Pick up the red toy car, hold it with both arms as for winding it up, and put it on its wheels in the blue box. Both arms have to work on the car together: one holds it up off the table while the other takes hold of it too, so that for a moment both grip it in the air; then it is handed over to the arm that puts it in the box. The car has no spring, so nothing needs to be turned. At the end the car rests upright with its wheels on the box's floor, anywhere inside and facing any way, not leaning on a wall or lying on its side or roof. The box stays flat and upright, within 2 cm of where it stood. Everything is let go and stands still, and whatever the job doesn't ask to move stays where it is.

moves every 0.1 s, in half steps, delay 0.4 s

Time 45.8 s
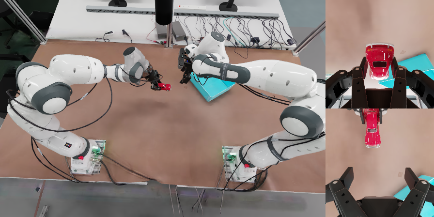C566 R531715395466594503509500600087e624619302 L502738393545589498506500600045e399623322

R476506513 L513510522
R483496512 L514510520
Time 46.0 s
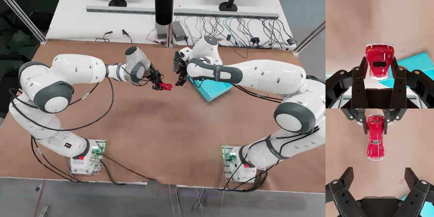C566 R525721395465594502506501600087e621621307 L504738394545589497506500600045e399624323

R485492511 L514510518
R486492509 L511508513
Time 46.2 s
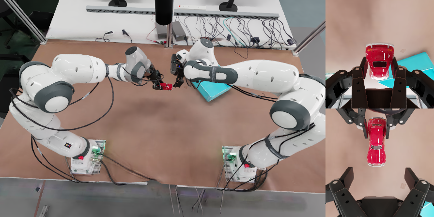C566 R522725394465593501505501600087e619622309 L504738394545589497506500600045e400624323

R486492509 L508506508
R486492509
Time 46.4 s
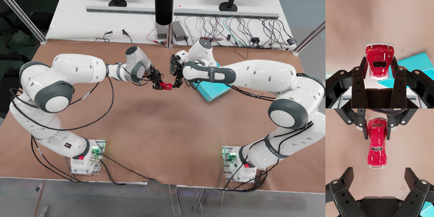C566 R521726395464593501505501600087e618623310 L504738395544590498505500600045e400624323

R488494507
R490498506 L497494497
